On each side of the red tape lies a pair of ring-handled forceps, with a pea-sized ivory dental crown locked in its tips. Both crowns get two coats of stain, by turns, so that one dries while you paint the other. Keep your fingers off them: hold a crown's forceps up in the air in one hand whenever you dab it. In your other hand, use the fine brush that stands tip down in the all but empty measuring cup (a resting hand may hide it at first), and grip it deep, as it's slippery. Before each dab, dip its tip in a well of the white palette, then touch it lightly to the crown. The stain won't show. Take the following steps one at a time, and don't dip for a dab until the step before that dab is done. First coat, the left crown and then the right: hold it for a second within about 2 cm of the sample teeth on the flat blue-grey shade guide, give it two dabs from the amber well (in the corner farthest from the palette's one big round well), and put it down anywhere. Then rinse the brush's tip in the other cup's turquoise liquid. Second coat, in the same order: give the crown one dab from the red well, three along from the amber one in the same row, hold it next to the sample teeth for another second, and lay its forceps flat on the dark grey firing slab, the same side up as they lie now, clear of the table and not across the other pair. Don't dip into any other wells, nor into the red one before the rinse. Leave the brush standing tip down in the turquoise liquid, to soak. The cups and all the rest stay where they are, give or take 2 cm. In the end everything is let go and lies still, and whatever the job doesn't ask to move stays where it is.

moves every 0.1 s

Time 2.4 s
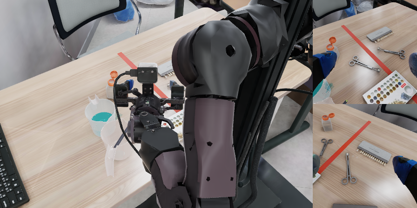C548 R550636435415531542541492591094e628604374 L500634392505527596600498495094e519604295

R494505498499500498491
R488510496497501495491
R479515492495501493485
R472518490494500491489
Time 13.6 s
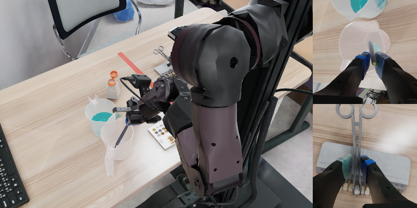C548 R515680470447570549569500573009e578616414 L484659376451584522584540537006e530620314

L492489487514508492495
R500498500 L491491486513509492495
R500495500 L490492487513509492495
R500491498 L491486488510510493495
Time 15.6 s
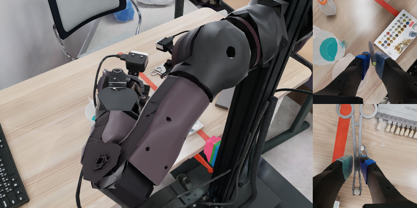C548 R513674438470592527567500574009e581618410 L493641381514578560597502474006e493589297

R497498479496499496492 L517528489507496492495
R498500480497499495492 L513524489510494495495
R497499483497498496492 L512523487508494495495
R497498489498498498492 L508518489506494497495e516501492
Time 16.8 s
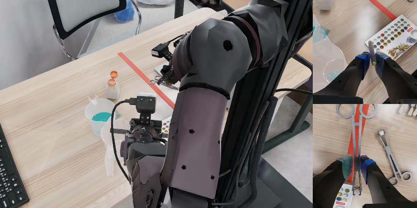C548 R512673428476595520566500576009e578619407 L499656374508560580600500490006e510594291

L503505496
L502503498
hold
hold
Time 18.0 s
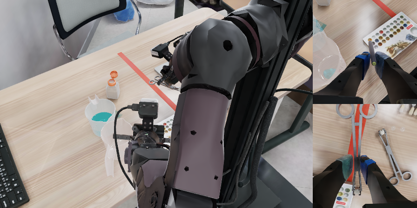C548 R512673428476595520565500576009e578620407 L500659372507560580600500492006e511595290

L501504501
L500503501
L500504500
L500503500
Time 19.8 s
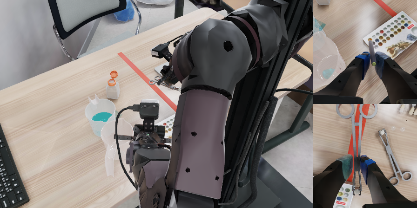C548 R512673428476595520565500576009e578620407 L501659373506561579600500492006e512596291

L513472518
L522465533504500500495
L525467538506501499495
L523471536506501498495
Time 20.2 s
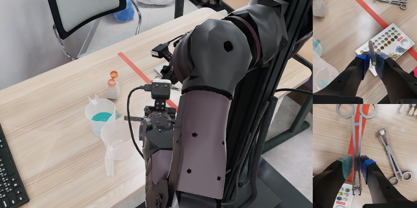C548 R512673428476595520565500576009e578620407 L508651381506563578600501492006e513597292

L521475534505500499495
L522474534506500499495
L520475532506500499495
L517477528505500499495
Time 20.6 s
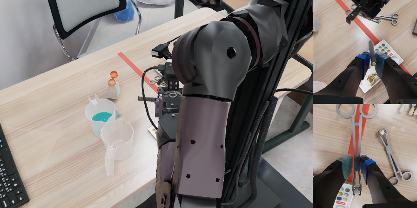C548 R512673428476595520565500576009e578620407 L515645392505562578600501492006e515606297

L514480523505500499495
L511485521505501499495
L509489518504501499495
L506490516504500499495
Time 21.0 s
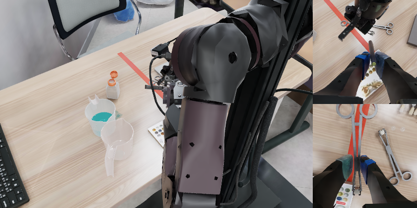C548 R512673428476595520565500576009e578620407 L519642398506561579600501492006e517612302

L506492513503500499495
L505492512503500499495
L504492511504500499495
L503492509504500499495
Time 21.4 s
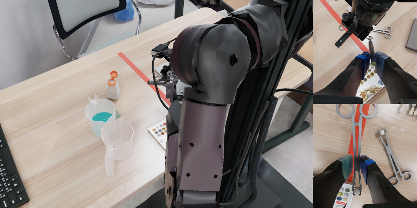C548 R512673428476595520565500576009e578620407 L521642401506561579600501492006e518615306

L502496507503500499495
L502499507503500499495
L501498506503500499495
L501494505504500499495
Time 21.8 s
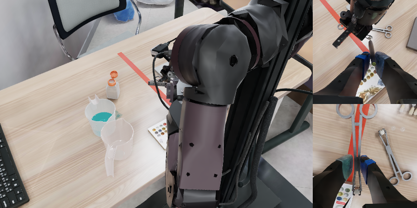C548 R512673428476595520565500576009e578620407 L521643402506562579600501492006e518616307

L501493505504500499495
L501493504503500499495
L501493504503500499495
L502492504504500499495
L501494503503500500495
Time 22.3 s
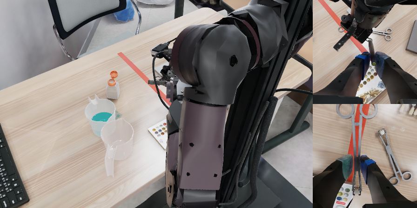C548 R512673428476595520565500576009e578620407 L521642403506560580600501492006e518616307

L501497501
hold
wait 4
L500503500
L500506500
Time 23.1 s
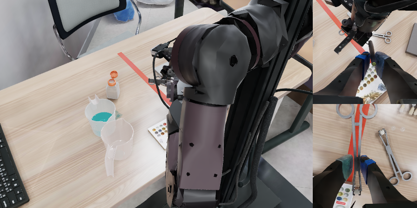C548 R512673428476595520565500576009e578620407 L521641403506558581600501492006e518616307

L500507499
L500508499
L500509499
L500508499
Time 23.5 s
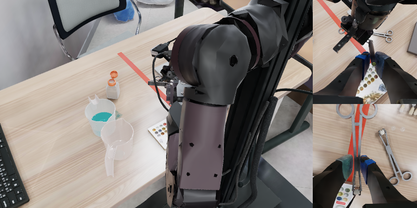C548 R512673428476595520565500576009e578620407 L521644403506558581600501492006e519616307

L500505499
L500503499
L500502499
L500502499
L500502499
hold
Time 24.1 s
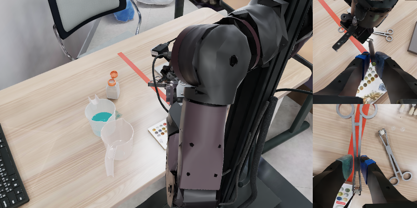C548 R512673428476595520565500576009e578620407 L520645403506559581600501492006e519616307

hold
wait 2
L501502500
L502503499
L502502499
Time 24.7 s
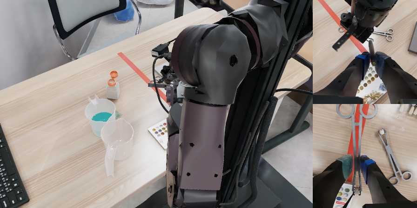C548 R513674428477595520565500576009e578620407 L521645403505558581600501492006e519616307

L502501500
hold
hold
L500496495
L499492491
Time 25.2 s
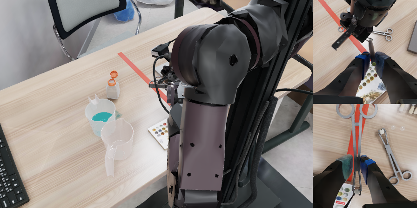C548 R513674428477595520565500576009e578620407 L521644402506559581600501493006e519615305

L490494480
L482497473
L483500476
L483502477
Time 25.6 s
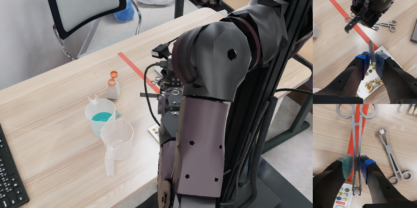C548 R513674428477595520565500576009e578620407 L515644393506558581600500493006e515606297

L481504474
L478508471
L479509471
L478508471
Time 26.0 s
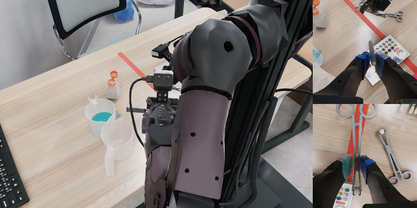C548 R513674428477595520565500576009e578620407 L507646382506558581600501492006e512595291

L479508471
L483514477
L488518484
L491517489
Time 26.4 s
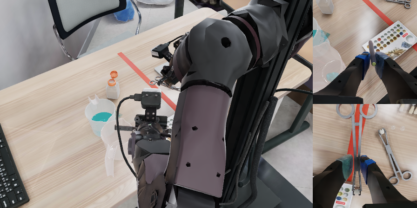C548 R513674428477595520565500576009e578620407 L501652373505559581600500493006e511591289

L495511494
L496508499
L498508501
L499508501
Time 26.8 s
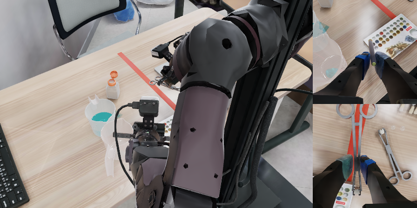C548 R513674428477595520565500576009e578620407 L500657372506560580600501492006e511592290

L499507502
L499506502
L499505502
L500504502
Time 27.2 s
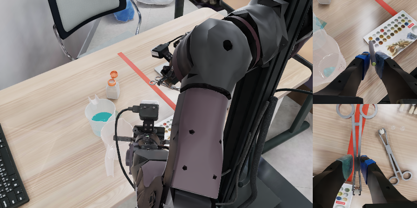C548 R513674428477595520565500576009e578620407 L500659372506559580600501492006e511594290

L500504503
L499503502
L499502500
hold
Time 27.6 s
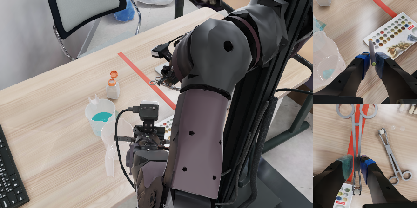C548 R513674428477595520565500576009e578620407 L500660373506558581600501493006e511595291

hold
L500492501
L502482503
L512473517
L520470530
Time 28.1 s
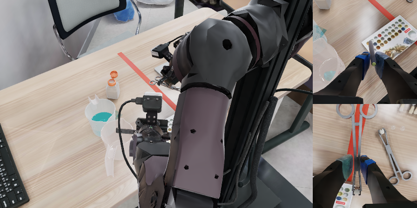C548 R513674428477595520565500576009e578620407 L503654376505561579600501492006e511594290

L524473535
L522477534503500499495
L520480531
L520480531503501500495
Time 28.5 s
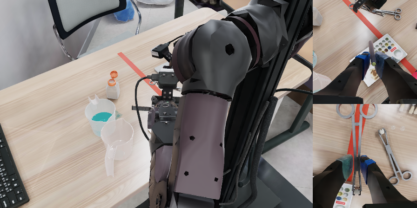C548 R513674428477595520565500576009e578620407 L512647387506561579600500492006e513601294

L519481530503501500495
L516482526503500500495
L512485520
L509490517
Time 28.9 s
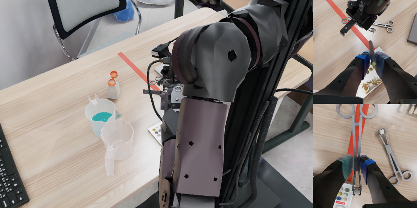C548 R513674428477595520565500576009e578620407 L518643396507560580600500492006e516609300

L506493516
L505495514
L504496511
L503497509
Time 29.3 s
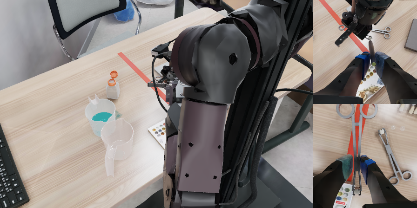C548 R513674428477595520565500576009e578620407 L521642400507559580600500492006e517614304

L502497508
L501497506
L500501505
L499504505
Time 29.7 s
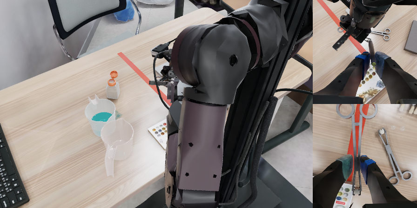C548 R513674428477595520565500576009e578620407 L521642402507560580600500492006e518615306

L499503503
L500499503
L500497502
L500497502
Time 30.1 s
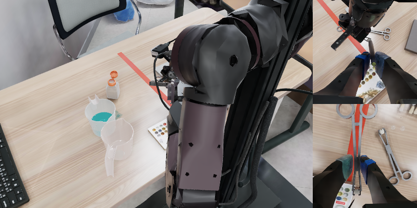C548 R513674428477595520565500576009e578620407 L522643402507560580600500492006e518616306

L499497502
L499497502
L499498501
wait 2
L500502500
L500504500
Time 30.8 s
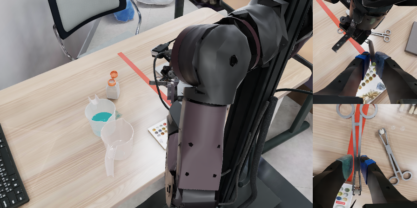C548 R513674428477595520565500576009e578620407 L521643403507558581600500492006e518616306

L500508500
L501509499
L501506499
L501503499
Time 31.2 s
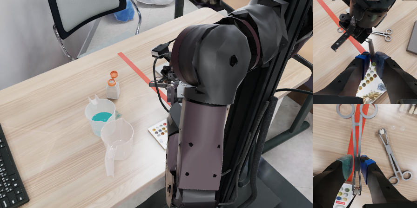C548 R513674428477595520565500576009e578620407 L521645403506558581600500492006e518616306

L501502499
L501502499
L501502499
L501502499
L501502499
hold
L499498496
L498495492
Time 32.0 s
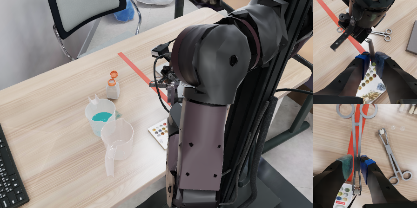C548 R513674428477595520565500576009e578620407 L521644402506558581600500492006e518615305

L490495481
L483495473
L487498480
R497502498501498501492 L488501481
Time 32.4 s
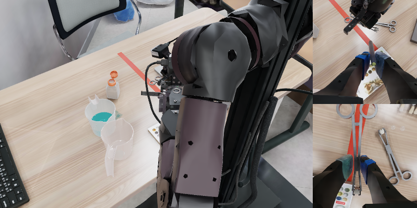C548 R512674428476595520565500576009e578620407 L516644394506559581600500493006e515607298

R493504495501496502492 L483503476
R492505493501496502492 L478507470
R489509488502493503492 L478509470
R483511485503489504492 L479509470
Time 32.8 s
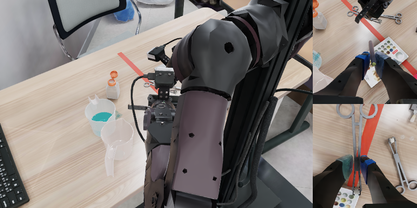C548 R508675425470593521559501581009e577620405 L508646384506558581600500493006e511596291

R483512482503489504492 L479509470
R484516484504490504492 L481513473
R485521485503490504492 L482516476
R492523489501493501492 L489515485
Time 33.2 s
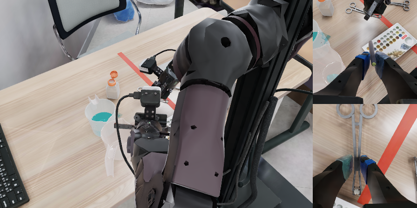C548 R501680420460590521547501588009e574621402 L501650375506558581600500493006e510590289

R499521495 L495511493
R502514499 L500505499
R501508499
R499503499500500500519e499498506 L500498502
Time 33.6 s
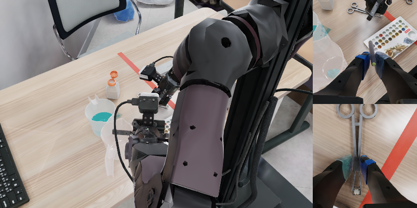C548 R500686418461590519546501589011e572621401 L500653372506560580600500493006e510590289

R500502499500500500519e500498506 L500498502
R501501503502499500513 L500498502
R503501505 L500498502
R502501503
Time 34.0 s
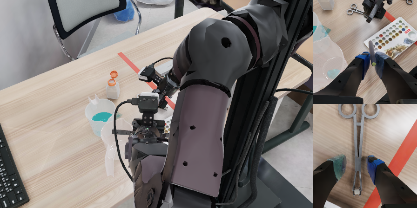C548 R500686418460590519545501589026e572620402 L500653372506559580600500493006e510590289

R502501503
R501500502
R501495502
R500490501
